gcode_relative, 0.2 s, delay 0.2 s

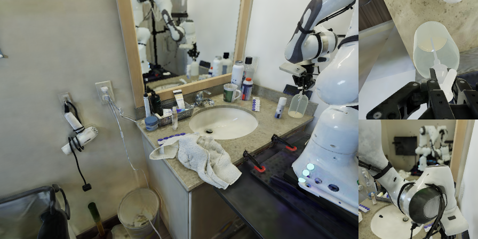R 286 -432 142, -10 -25 -96, 94 -35 -1, 18. Camera -103 602 523, 73 -45 -52, -54 -84 -3

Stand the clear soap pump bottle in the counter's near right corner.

G91 G1 X-0.4 Y0.7 Z1.2 A0.0 B-0.4 C0.0 S51.8
